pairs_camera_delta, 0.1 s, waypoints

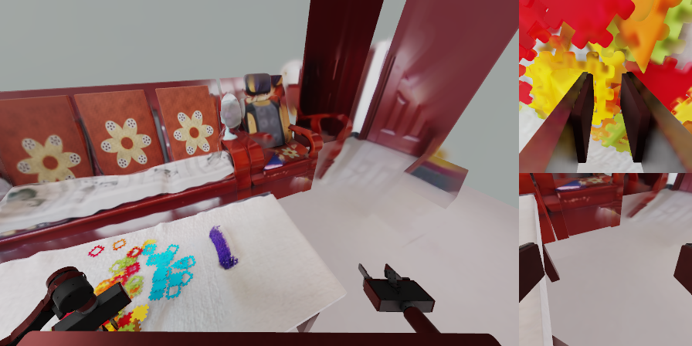R 425 353 652, 1 -22 98, 100 1 -1, 92. L -500 524 594, 2 87 49, 65 -38 66, 18. Base. Camera 793, 0 -81 -58

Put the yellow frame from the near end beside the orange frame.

R: position x=+0 y=+0 z=+0 rotation rx=+0.0 ry=+0.0 rz=-0.1 | L: position x=+0 y=+0 z=+0 rotation rx=+0.1 ry=-0.3 rz=+0.1 grip=-18 | base forward=+0 left=+0 turn_left=+0.0
